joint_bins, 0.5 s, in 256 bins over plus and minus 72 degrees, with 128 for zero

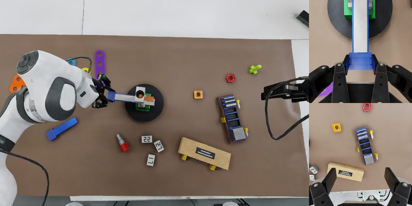R joints 5 -2 0 -96 0 94 10, 544 -358 333, 0 1 -100, -8 -100 -1, 88. L joints -31 18 15 -106 -29 122 99, 597 188 93, -5 -34 -94, -99 13 0, 46. Camera 459 9 765, 16 -2 -99, 0 -100 2

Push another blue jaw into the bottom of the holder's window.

128 128 128 128 128 128 128 255 128 128 126 128 128 129 126 18
